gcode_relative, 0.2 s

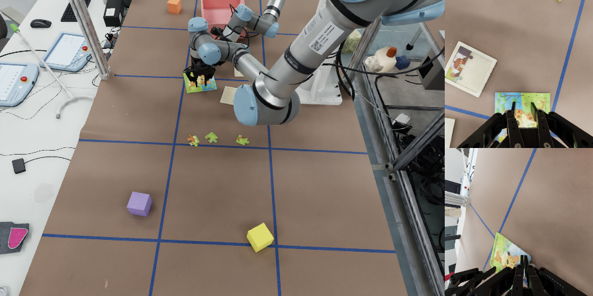R 474 -61 20, 49 31 -82, -69 -43 -58, 5. L 513 55 25, 0 0 -100, 97 26 0, 41. Camera 397 1098 1017, 0 -57 -82, -100 -3 2

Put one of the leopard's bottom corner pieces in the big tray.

T1 G91 G1 X0.0 Y0.0 Z-0.6
T2 G91 G1 X-0.4 Y-0.3 Z0.2 A0.2 B0.2 C0.0 S45.4
